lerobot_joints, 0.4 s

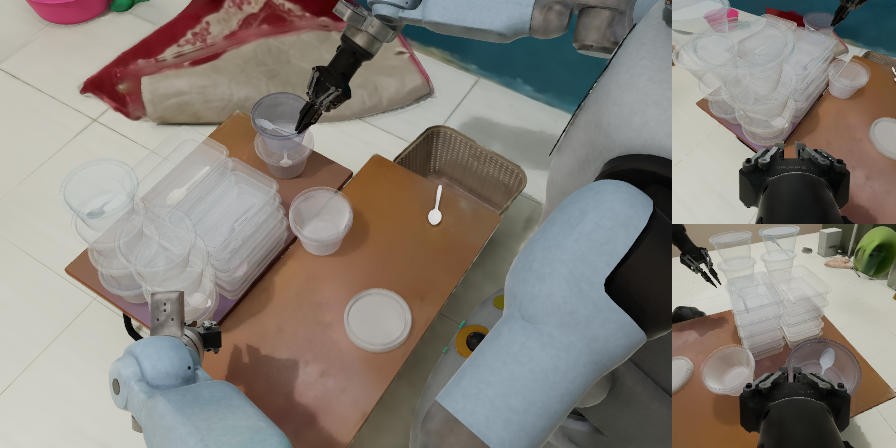R joints -21 58 -6 61 10 -15 -62, 590 -124 153, 22 71 -67, 93 -35 -7, 8. L joints 31 -24 21 -85 -38 16 37, 484 289 137, 36 -53 -77, -82 -57 0, 19. Camera 16 616 1143, 32 -49 -81, -83 -56 0
{"right_j1.pos": -21.1, "right_j2.pos": 57.9, "right_j3.pos": -6.3, "right_j4.pos": 60.8, "right_j5.pos": 9.9, "right_j6.pos": -15.5, "right_j7.pos": -62.4, "right_grip.pos": 7, "left_j1.pos": 31.4, "left_j2.pos": -23.8, "left_j3.pos": 20.9, "left_j4.pos": -84.9, "left_j5.pos": -38.1, "left_j6.pos": 16.1, "left_j7.pos": 37.5, "left_grip.pos": 18}

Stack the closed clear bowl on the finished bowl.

{"right_j1.pos": -21.3, "right_j2.pos": 58.5, "right_j3.pos": -6.5, "right_j4.pos": 59.6, "right_j5.pos": 9.7, "right_j6.pos": -14.5, "right_j7.pos": -62.0, "right_grip.pos": 21, "left_j1.pos": 31.4, "left_j2.pos": -23.8, "left_j3.pos": 20.9, "left_j4.pos": -84.9, "left_j5.pos": -38.1, "left_j6.pos": 16.1, "left_j7.pos": 37.5, "left_grip.pos": 18}
